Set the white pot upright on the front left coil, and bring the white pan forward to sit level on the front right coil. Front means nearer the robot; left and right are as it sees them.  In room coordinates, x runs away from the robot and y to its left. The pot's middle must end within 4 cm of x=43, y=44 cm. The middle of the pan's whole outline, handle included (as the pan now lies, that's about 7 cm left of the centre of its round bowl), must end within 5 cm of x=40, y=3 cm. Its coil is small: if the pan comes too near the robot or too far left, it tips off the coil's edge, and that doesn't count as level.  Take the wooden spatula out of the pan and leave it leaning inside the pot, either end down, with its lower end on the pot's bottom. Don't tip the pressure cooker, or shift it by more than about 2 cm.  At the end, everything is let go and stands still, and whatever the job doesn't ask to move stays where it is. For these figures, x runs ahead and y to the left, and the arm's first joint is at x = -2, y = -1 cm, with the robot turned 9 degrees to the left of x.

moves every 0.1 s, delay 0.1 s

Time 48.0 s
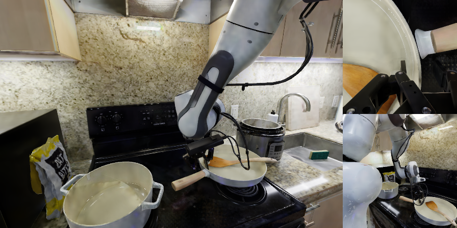C514 R531601390523597503405523479044e561456315

R503497508502501498500
R502499505
R501500502
hold
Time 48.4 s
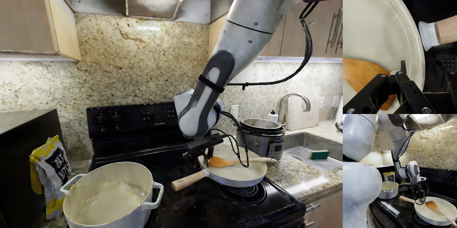C514 R531600392524597505405525480044e561456315

hold
hold
R501499498
R500499498
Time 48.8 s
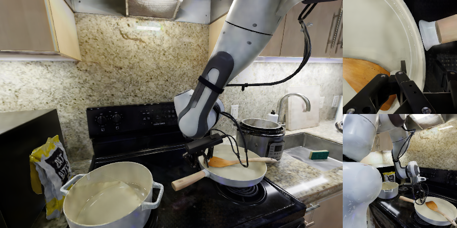C514 R532600393525597505405525480044e560456315

hold
hold
hold
hold
hold
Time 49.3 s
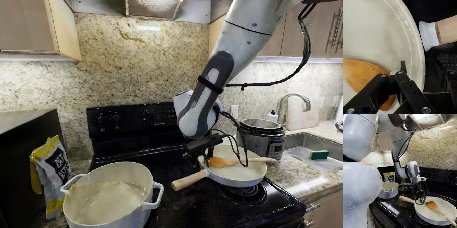C514 R532600392525597504405525480044e560456315

R501499500500500500460
R501499500500500500460
R501499500500500500460
R500499500500500500469
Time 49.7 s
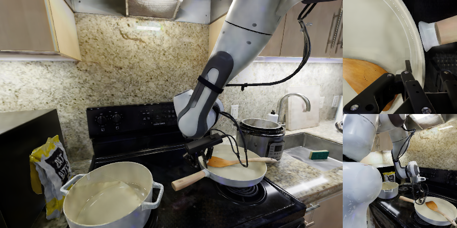C514 R532600392525597504405525480026e560456315

R500499500500500500479
R500499500500500500489
R500499500500500500493
R500499500500500500493
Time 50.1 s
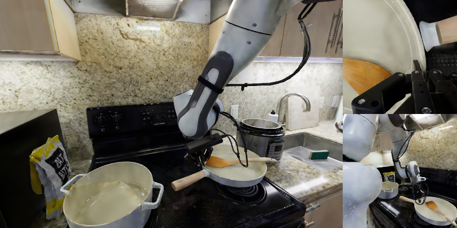C514 R532600392525597504405526480007e560456315

R500499500500500500493
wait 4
R500492500
R500486500501499499493
R500478499
R500471500
R502469495501499498493
R505467489501499497493
